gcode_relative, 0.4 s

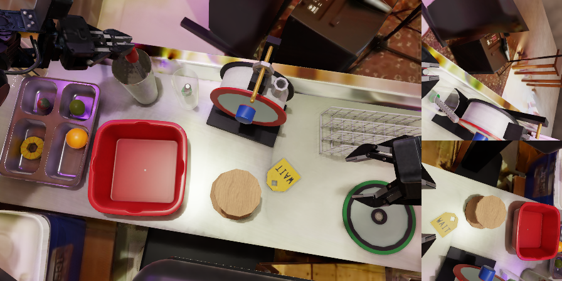R 279 -205 302, -12 48 -87, 97 23 0, 54. L 474 252 251, 43 -69 -58, -85 -52 -2, 10. Camera 183 25 802, 22 4 -97, 17 -99 0

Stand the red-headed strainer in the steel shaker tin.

T1 G91 G1 X0.0 Y0.0 Z0.0 A0.0 B0.0 C0.0 S55.5
T2 G91 G1 X1.1 Y-2.5 Z-56.0 A-0.2 B0.1 C-0.1 S5.2
